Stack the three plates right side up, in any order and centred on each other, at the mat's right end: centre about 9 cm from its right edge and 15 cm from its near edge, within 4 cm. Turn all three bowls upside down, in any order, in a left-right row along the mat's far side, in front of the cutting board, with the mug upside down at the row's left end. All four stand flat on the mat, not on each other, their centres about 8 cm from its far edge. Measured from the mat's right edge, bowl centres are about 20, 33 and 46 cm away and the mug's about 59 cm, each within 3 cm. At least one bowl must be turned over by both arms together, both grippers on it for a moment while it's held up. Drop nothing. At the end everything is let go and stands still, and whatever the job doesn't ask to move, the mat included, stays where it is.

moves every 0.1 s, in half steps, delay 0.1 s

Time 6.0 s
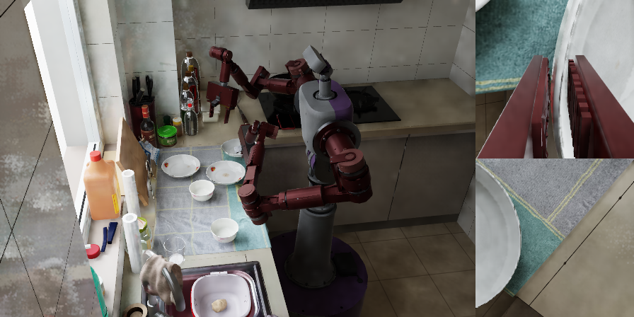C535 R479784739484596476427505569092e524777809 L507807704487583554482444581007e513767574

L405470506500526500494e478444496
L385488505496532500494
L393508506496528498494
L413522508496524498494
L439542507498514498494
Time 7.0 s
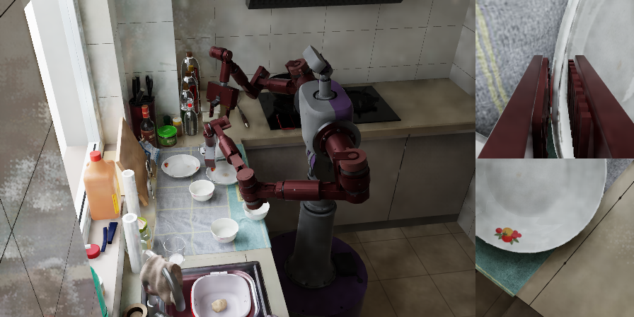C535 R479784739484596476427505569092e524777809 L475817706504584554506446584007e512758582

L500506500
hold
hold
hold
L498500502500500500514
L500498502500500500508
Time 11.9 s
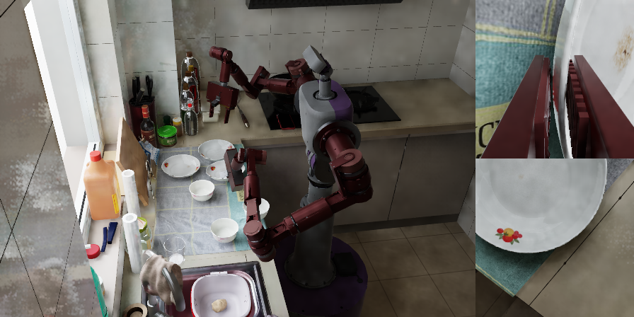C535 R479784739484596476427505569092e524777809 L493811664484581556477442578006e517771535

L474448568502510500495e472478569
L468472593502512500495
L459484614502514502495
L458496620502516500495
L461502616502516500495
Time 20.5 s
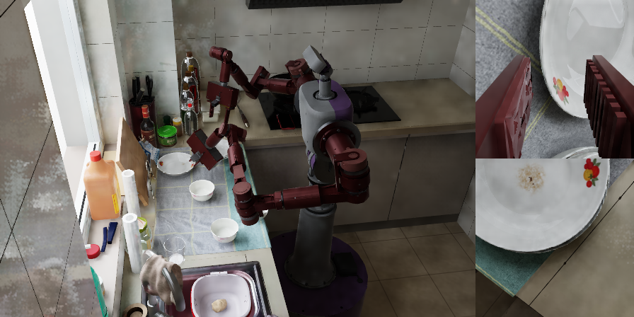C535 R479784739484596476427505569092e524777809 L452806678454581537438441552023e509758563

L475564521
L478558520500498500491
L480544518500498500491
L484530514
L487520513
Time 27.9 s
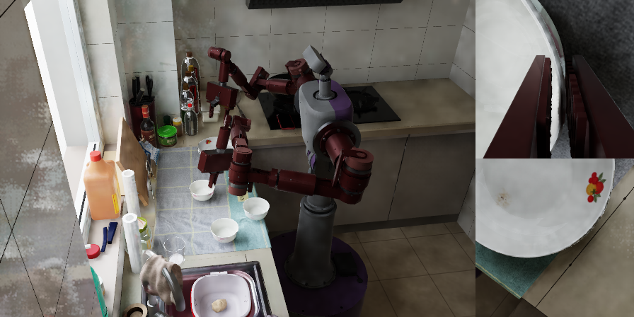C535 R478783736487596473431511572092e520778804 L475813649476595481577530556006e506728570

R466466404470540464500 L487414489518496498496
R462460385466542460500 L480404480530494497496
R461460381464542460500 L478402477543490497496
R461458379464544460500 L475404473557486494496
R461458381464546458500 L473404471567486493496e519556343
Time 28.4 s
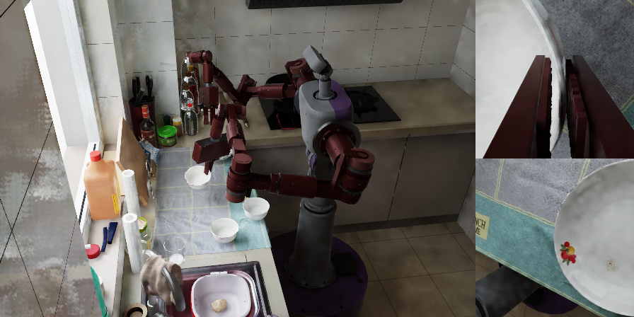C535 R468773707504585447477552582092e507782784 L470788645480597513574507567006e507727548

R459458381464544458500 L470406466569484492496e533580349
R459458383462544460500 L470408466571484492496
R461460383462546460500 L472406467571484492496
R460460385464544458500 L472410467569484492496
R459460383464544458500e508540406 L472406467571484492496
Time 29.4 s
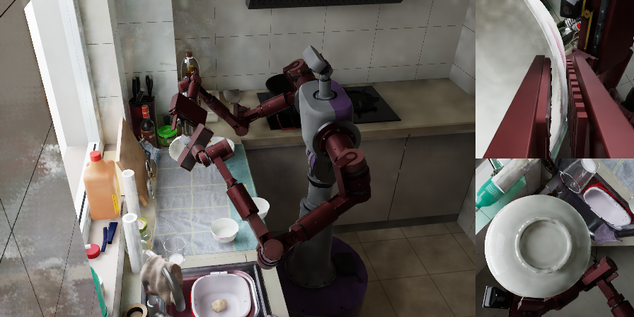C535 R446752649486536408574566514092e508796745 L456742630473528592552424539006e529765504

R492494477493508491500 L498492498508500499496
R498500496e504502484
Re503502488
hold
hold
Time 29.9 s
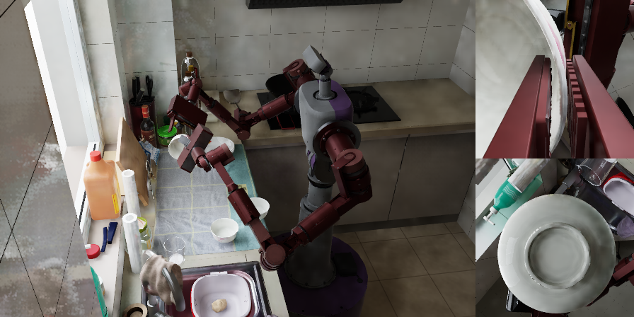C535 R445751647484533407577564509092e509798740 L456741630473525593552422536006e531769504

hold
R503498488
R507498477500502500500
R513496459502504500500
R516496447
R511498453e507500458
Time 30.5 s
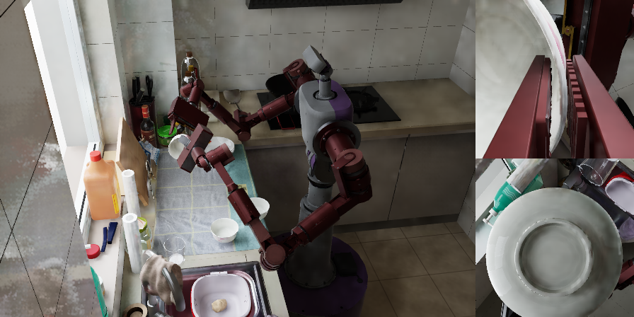C535 R447751639482534408577563508092e510798736 L456740630473525593552422536006e531769504

R506498464e506500460
R503498476
R502498484
R501500492
hold
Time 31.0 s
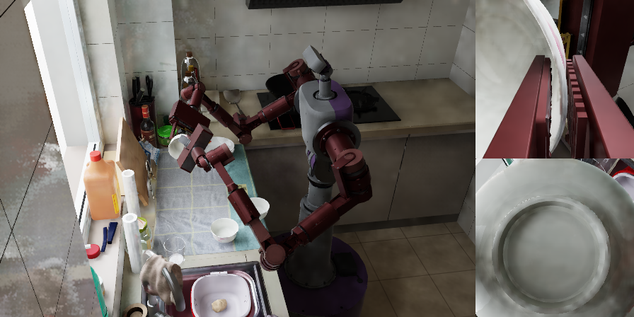C535 R448751633482534408577564509092e510798730 L456740630473525593552422536006e531769504

R500500500500502500460
R500498500500500500460
R500500500500500500460
R500500500500500500460
R500500500500500500460
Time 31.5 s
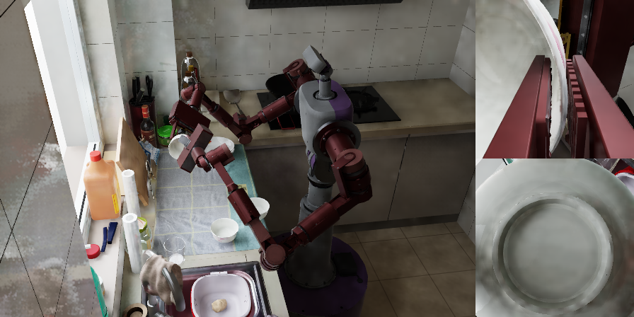C535 R448751633482534408577564508090e510798730 L456740630473525593552422536006e531769504

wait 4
L500500500500500500526
L500500500498500500526
L500500500498500500511
hold
hold
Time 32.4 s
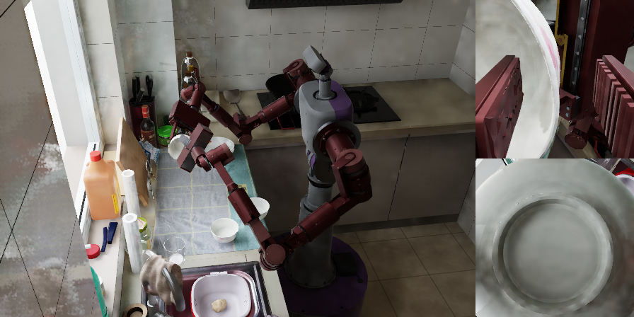C535 R448751633481535408577564508090e510797731 L456740630473525593552422536031e532768503

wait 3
R499504512502500500490 L506496481
R495508526504498502490 L512492461
R487530549521490512490e481486522 L522504444488498499500
R478552570536484518490e468472535 L533518437476498495500
R471568583547480525490 L544540445458498493500
R466582591555476530490 L553564456443498492500
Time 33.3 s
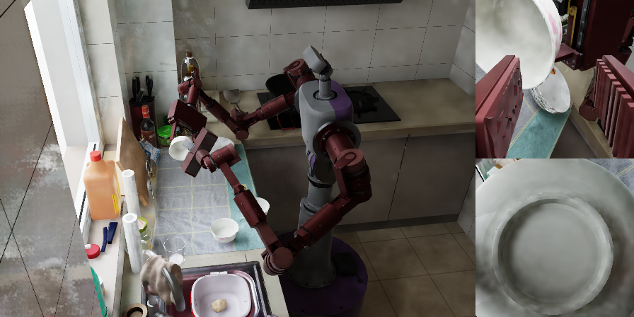C535 R444761647486554417565568533090e505793737 L463745617474543587548428550031e534762497

R466584591559476531490 L559576462434498493500
R466580589559476531490e472464535 L561580462430498492500
R469574583559476531490e480472520 L560582464428498492500e454430533
R471570577559476531490 L560580466428498492500e444436552
R472564573559476531490 L562582467429498490500
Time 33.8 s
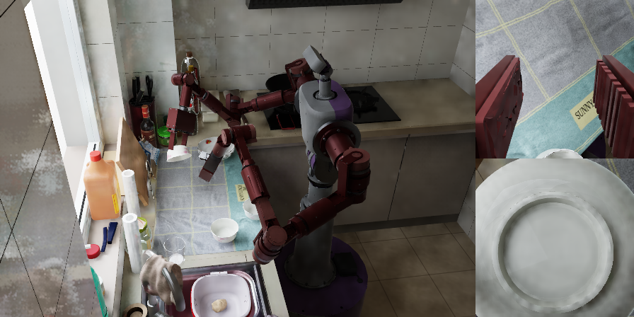C535 R436783669481586452532551580090e498785748 L480767607478588542541469586031e526742501

R472558569559476531490e501502490 L562582465429498490500
R477558560557476530490 L562580467431500490500
R477558558555476530490 L560580466431500490500
R483560546544480523490e517526510 L547572473445498492500e458502592
R486560539534486518490e524536503 L536566480456500495500e469524577
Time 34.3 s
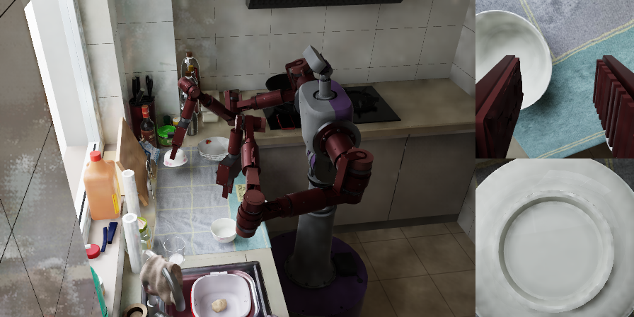C535 R429798686462592492503509600090e498786750 L495788598487597482539522590031e513732519

R493560523521492510490 L519556488478500498500
R497554510509496505490 L505544494494502497500
R500542504e528536485 L498524496
R500530502e529536475 L500510498
R502520498
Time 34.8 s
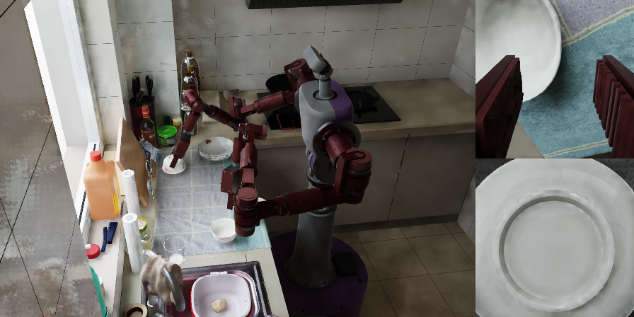C535 R429811688458591500498499600090e504793750 L497798596488595472539530587031e510736527

R502512500 Le500516504
R500506500 Le500516504
Re507508489
Re505508489
hold
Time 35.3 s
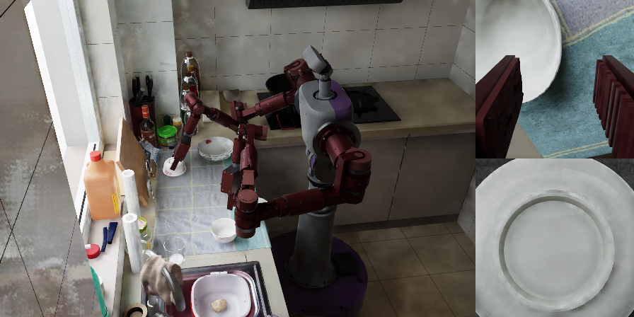C535 R429812688457590500498499600090e506796748 L498798595489595472539530587031e510738526

hold
hold
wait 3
R500500502500500500514 L498514496
L497528494
R500496500 L493550489
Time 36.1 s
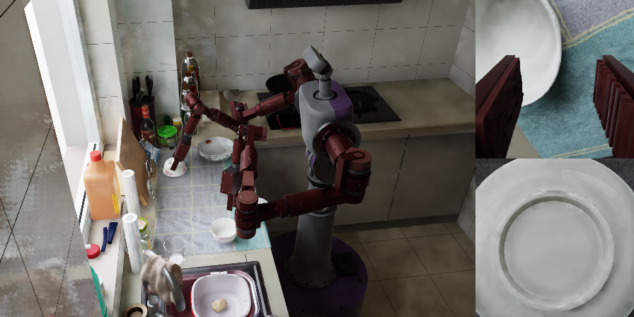C535 R429812688458591500498499600095e507796747 L497801595488595472539530587031e511740526

R500494498e509510473 L490566485
R500478500e506506466 L494562485e511550487
R502464498 L495548487e511548491
R508438501 L499534492
R516420502 L499520494
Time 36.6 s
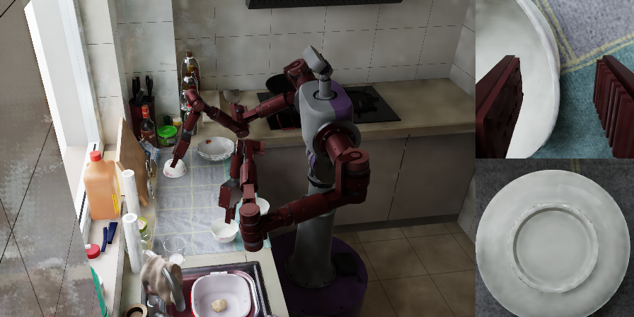C535 R429805689458591500498499600094e506795742 L495814592488595472540530587031e513749523

R516426500e481476468 L498510498500500500469
R514440500e490484465 L500504498498498500469
R510470499 L500500498498498500491
R502492500 Le502512500
Le502512500
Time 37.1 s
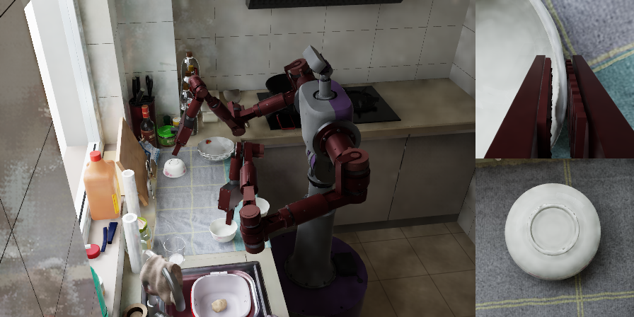C535 R432792688457590500498499600094e502791738 L495815591488595472539531587005e514750523

hold
hold
hold
R503492492492504495500 L498486504
R506484483485508490500 L496472504
R512468465468514482500 L487444513508502503496
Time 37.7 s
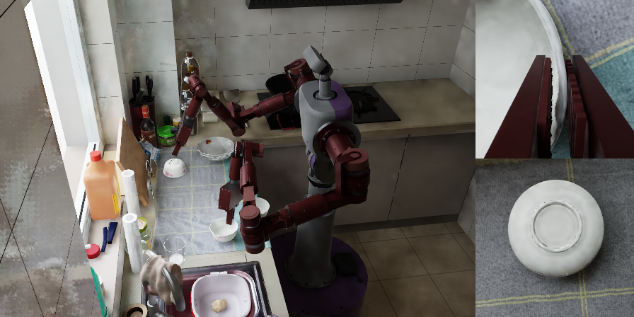C535 R433791687460592496501505600094e502790734 L495813592489595472539530587005e514750522

R516454449453520475500e501482436 L478420520514502504496
R517446441445522472500e502480428 L466408530528500505496e504488482
R519444438445524470500 L462408538538502506496e513502469
R521442436443524468500 L453408545551502508496
R519442436443522470500 L446410552563502509496
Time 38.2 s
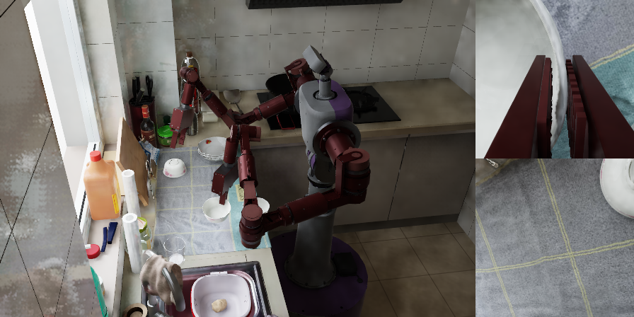C535 R437776672480588457529547583094e503785720 L486790601484599501541505591005e516748517

R519444440445522470500 L442408552565502511496
R519442438443524470500 L442408552567500511496
R519440438441524469500e527516473 L442408552569500510496
R519440438441524469500e532526479 L442408552569502510496e534578488
R518444444445522470500 L442408552569502510496e530584505
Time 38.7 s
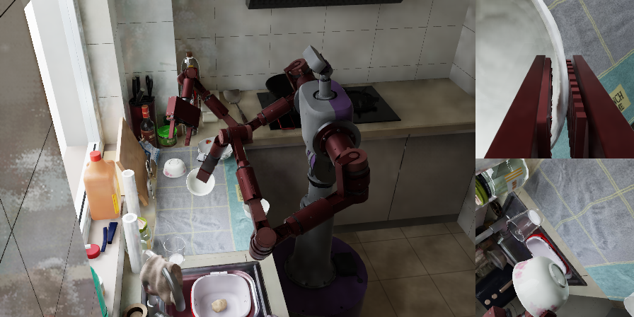C535 R441760657487559420562568539094e510786708 L471764616475576560544454577005e524760508

R518446444447522472500 L444408554569502510496
R513460457460516479500e543530479 L446412550565502509496
R511474469473510485500e525532507 L448418549561504509496
R503490488489506493500 L464442534544502505496
L477464522528500501496
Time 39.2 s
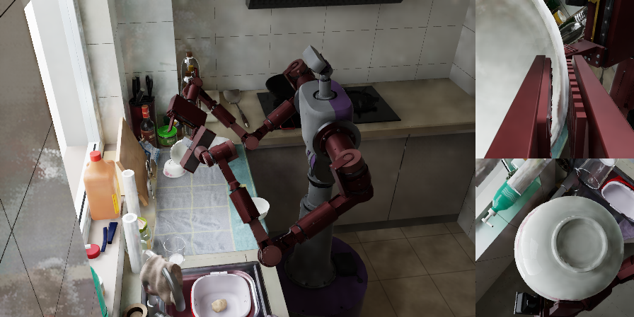C535 R445751647483534407577563509094e518792703 L457743629473531591551424541005e529777513

Re496512522 L489484511514500502496
Re496510522 L498498502
hold
hold
hold
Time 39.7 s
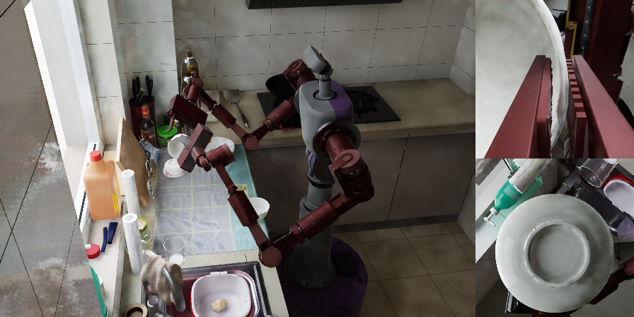C535 R445751647483534407576564509094e518793704 L456740631473525593551422536005e530780515

hold
hold
hold
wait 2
R501498488
R505498474
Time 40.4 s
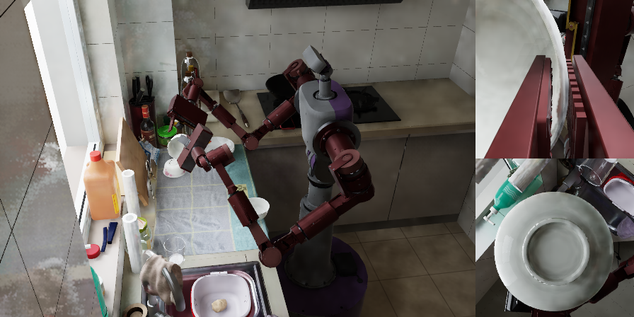C535 R445751646483534407576564509094e518794705 L456740631473525593551422536005e530780515

R506498460e498510516
R508496447e496512522
R505500458
R506500468
R502500478e492506519
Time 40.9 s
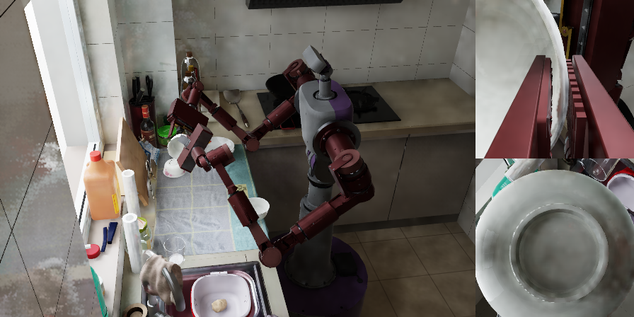C535 R446750635483534407576564509094e518795707 L456740631473525593551422536005e530780515

R502500484e489508531
R500502496
hold
R500500500500498500460
R500500500500498500460
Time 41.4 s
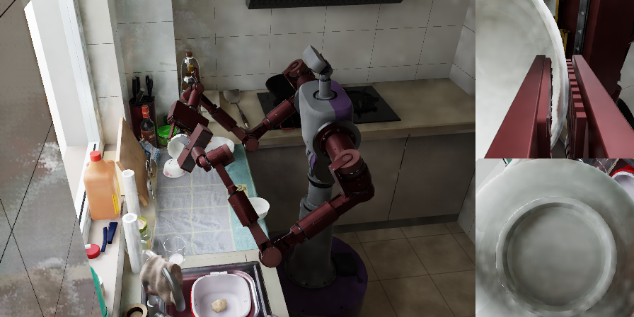C535 R447751633484534407577563509090e517796709 L456740631473525593551422536005e530780515

R500498500500500500460
R500500500500500500460
R500500500500500500460
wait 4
L500500500500500500526
L500500500500500500526
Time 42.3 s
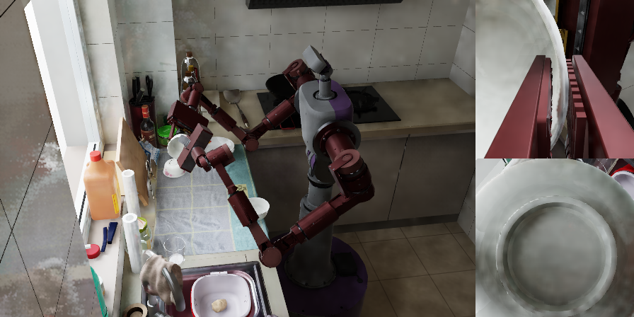C535 R447751633484534407577563510090e517796709 L456740631473525593552422536019e530781515

L500500500500500500511
hold
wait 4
R499504510502498502490 L506496481
R496508520504498502490e484504538 L512492463
R489530529521492510490e464492556 L527502455489496495500
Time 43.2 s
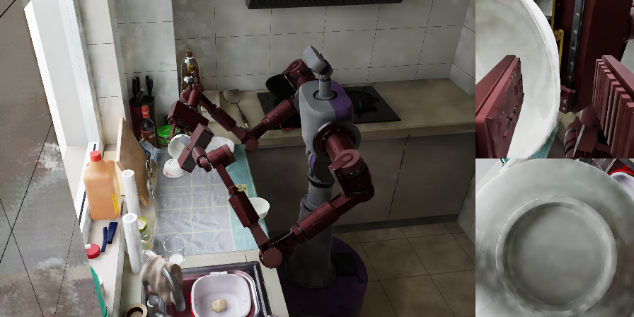C535 R447751635484535408576564511090e515795712 L457739627473525593552422536031e530779513

R484552534536486518490 L541514454479494490500
R480570536548482523490 L559536474463488486500
R476582536557480528490 L573558494452484481500
R476584534559478529490 L580570507444482478500
R476582534561478531490 L585578513438482477500
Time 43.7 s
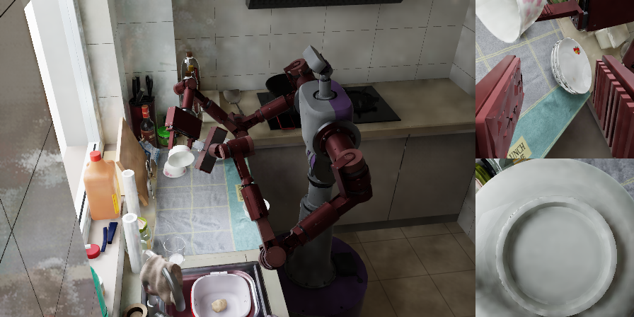C535 R442771644487569429555564553090e504789723 L474752622470561573531434568031e527766508

R476576532561478531490 L589576518436482477500
R478572532561478529490e481474492 L589576518436482475500e421414596
R479564528559478529490e498486466 L590574520436484475500e424424622
R481560524559480531490 L592576522436484475500
R486556521559480531490 L592576520438482475500
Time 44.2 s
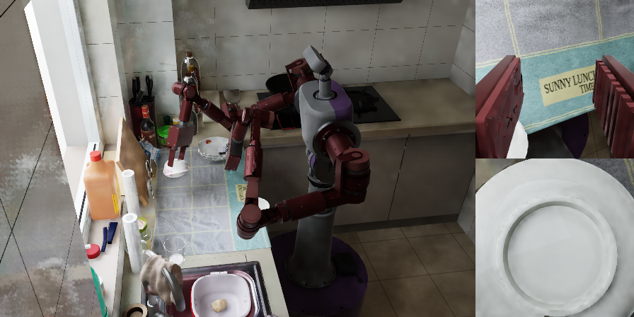C535 R436790652474592473525534591090e500783723 L498774626482596520504480598031e511745530

R486556521557478528490e513510469 L592576520438482475500
R488558515546482521490 L585574517442486475500
R491562513534488516490 L577570515448486478500
R495558509519494510490 L551562508465490486500
R500554504508498505490e536540488 L528554503483496492500
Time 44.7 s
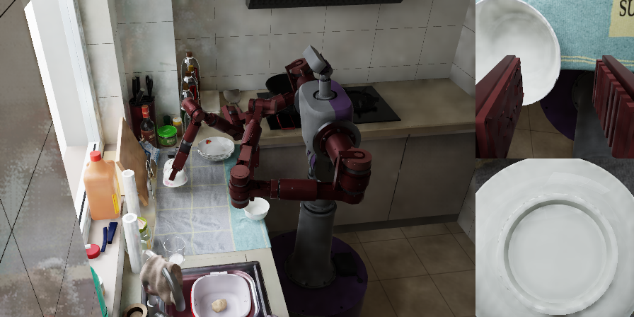C535 R433805655458591502507501600090e503786719 L518793630502596472491528596031e505738560

R500542502e536536480 L510536497494498497500
R502532498 L504522498e498496496
R500518500 L500510498e498486496
R500512500
R500506500e514510485
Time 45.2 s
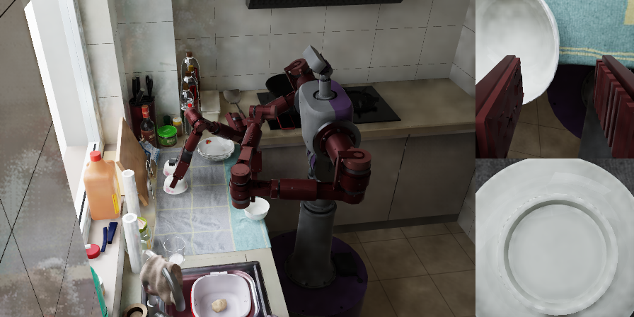C535 R433812656458590503507500600090e508792718 L519798629503595470490530595031e505739563

Re512508485
hold
hold
hold
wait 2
R502500500500500500514 L500514498
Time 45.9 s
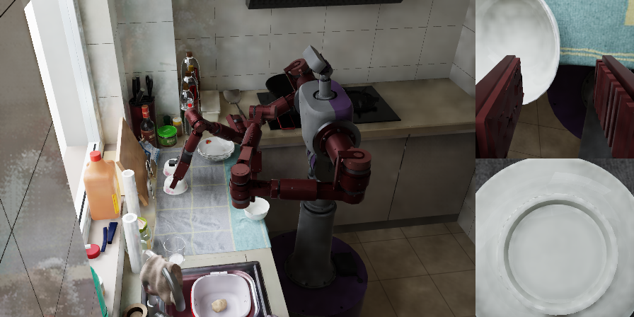C535 R433813656458591503507500600090e510793716 L519798629503595470490530595031e505740562

L501528494
R500498500 L504550486
R500494500e510502483 L504566480
R500478500e506496479 L502560480
R502464498 L502548484
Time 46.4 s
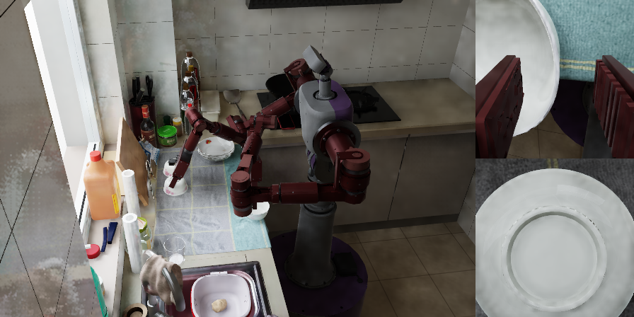C535 R433811656458591503507500600094e509792714 L520810625503595470490531595031e506745559

R510438501 L501532490
R516420502 L501522494
R516426500 L500510498500500500470
R516440500 L500502498500500498470
R508468501e502488480 L500500500500500500491
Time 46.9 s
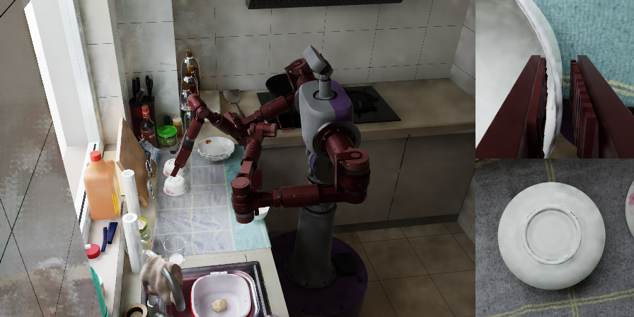C535 R436794656458590504508500600094e507787711 L520815624503595470490531595006e506749557

R502490500e508498485
hold
hold
hold
R502492498492502495500 L496484500
R504484496483506490500 L492470499
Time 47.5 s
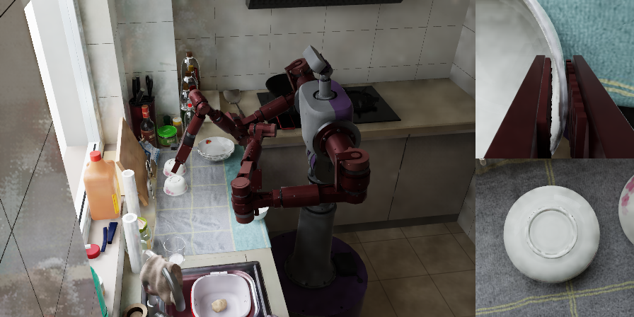C535 R437792656458591502508502600094e507785708 L520815624503595470490531595006e506747556

R507464491464514482500 L478442502506502503496
R511450487449520474500 L463418504513506506496
R514442485441522471500 L445408506527508513496
R514440483439522471500 L433406505536510516496
R514438483439522469500 L419406505550516522496
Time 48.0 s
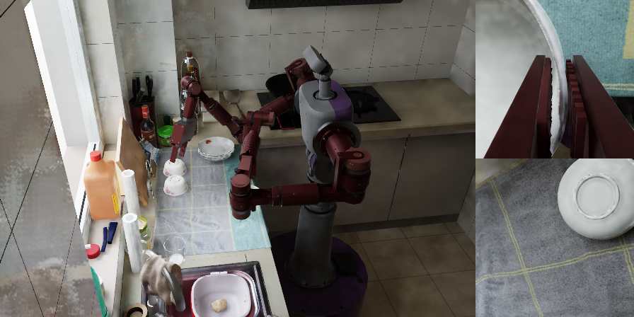C535 R439779653476591465530541586094e507783706 L509794625495599487495512599006e507743545

R514438485439522469500 L409408506559518527496e527532380
R514438485437522471500e509512505 L405410506561518529496e541558382
R512438485437524471500e511522511 L409410508563518527496
R511440487439522469500 L407410504563518527496
R511438487439522469500 L405410504563518527496
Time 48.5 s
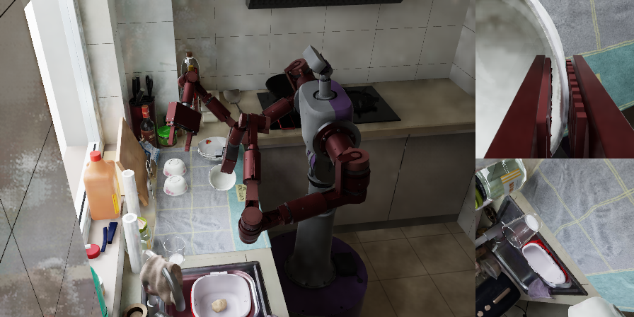C535 R443762649486562423561567543094e511785703 L485769629474585546519458589006e516754519

R511444487445520474500e538532488 L405410504564518525496
R511452489450518476500e536538500 L407410502564518525496e555600478
R504472496470512485500 L411414502562518525496e544596505
R504488496487504492500 L417418507560518523496
R502496498e497518528 L443446506541512513496
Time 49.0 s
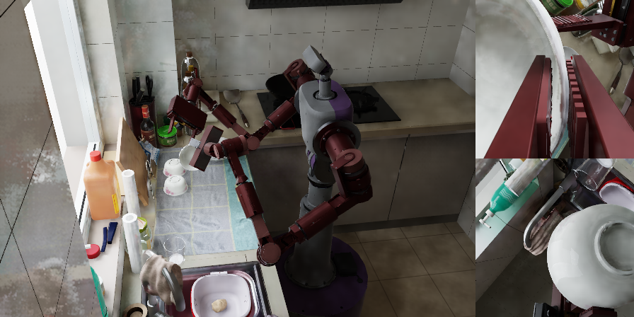C535 R445752647484534407576564510094e519791700 L461745630471537588548426547006e529774511

Re491522543 L464464502527506507496
R498502504 L486482502513504506496
L496494502
hold
hold
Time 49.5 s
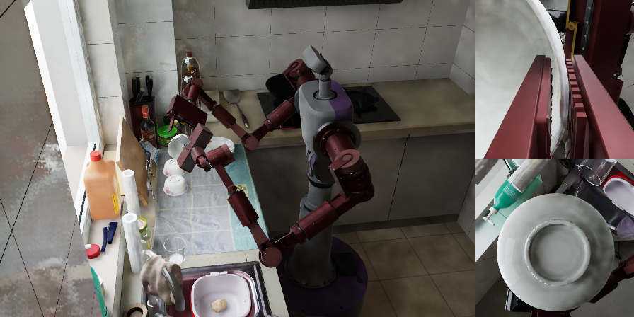C535 R445751647484533407577563509094e518793704 L456741631473525593551422536006e530780515

hold
hold
hold
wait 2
R501500488
R505500476
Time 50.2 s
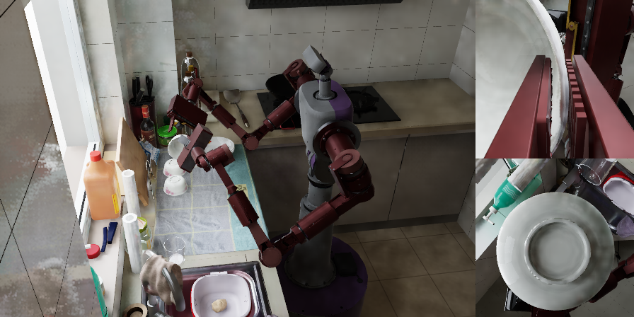C535 R445751646483533407577564509094e518793704 L456741631473525593552422536006e530780515

R506498460e498512518
R510496447502498500500e496512522
R507500456
R506502464
R505500476e496510520
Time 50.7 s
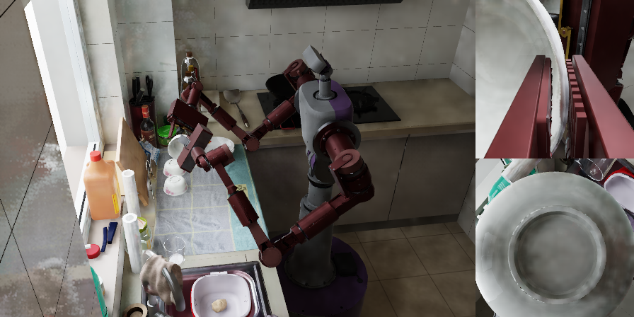C535 R447751635484534407577564510094e518795706 L456741631473525593552422536005e530780515

R502500486e490512533
R498502496
hold
R500500500500500500460
R500500500500500500460
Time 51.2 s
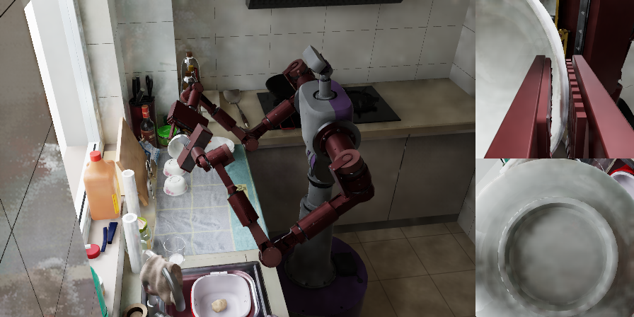C535 R447751633484534407577563511090e517796709 L456740631473525593552422536005e530780515

R500500500500500500460
R500500500500500500460
R500500500500500500460
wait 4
L500502500500500500526
L500500500500500500526
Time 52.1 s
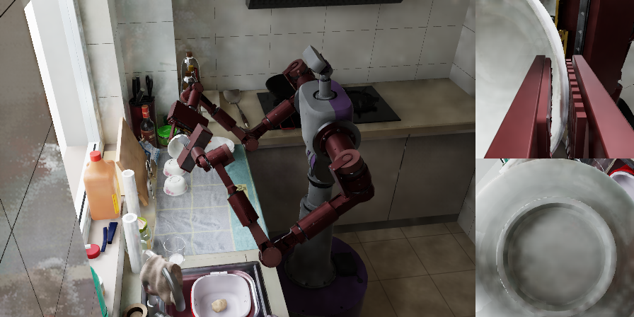C535 R447751633484534407577563511090e517796709 L456740631473525593552422536019e530780515

L500500500500500500511
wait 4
L500500498
R499504508502498502490 L504496480
R498506514e486506537 L510492463
R493524509515488514490e470498549 L511498439488506499500
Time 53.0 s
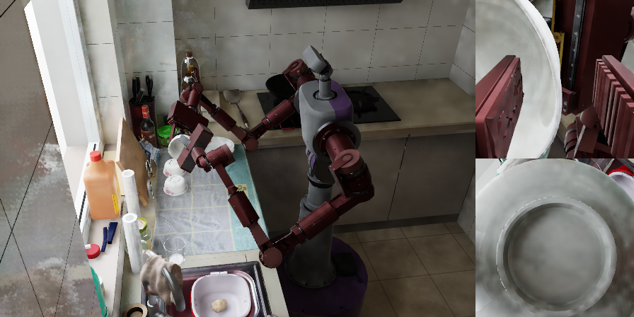C535 R447752634485535407576564512090e515795711 L457739627473525593552422536031e530778513

R489544505525478525490 L509506422478510500500
R487560492534472534490 L497522415466518500540
R486572480542466541490 L491542417454526499540
R484572478542466541490 L485548418446528500540
R484572478544464541490 L481554417438530499522
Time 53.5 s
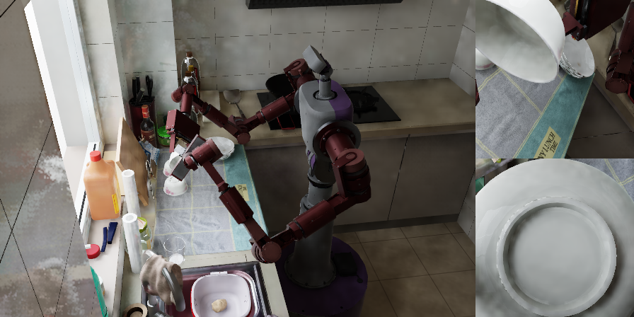C535 R444768631494560420543574552090e506789718 L457749605491557581560438550086e525762509

R484570480544464541490 L479556419438532499506
R484564482544466541490 L481554419438532499500
R486560482544466541490e500474448 L481556417438532497500
R488556483544464541490e521484420 L481554417438532497500
R494552479542464539490 L481556417438532499500
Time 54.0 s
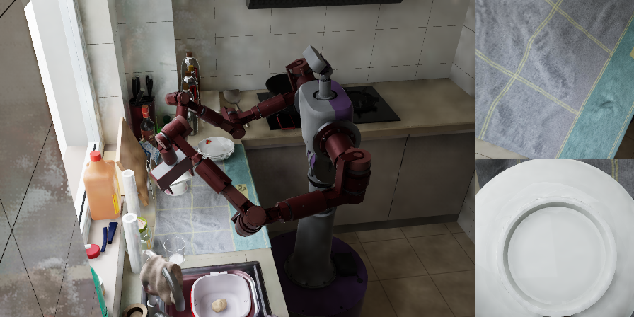C535 R440786626487585448493551586090e502781713 L452765583511593536577470556092e513740519

R492550481542464541490 L479556417438532499500
R490548483542466541490 L479556417438532499500
R492548483542466539490 L481556417438532499500
R493552489533472530490 L486556430448526498500
R495556491524480523490 L488554444460520500500
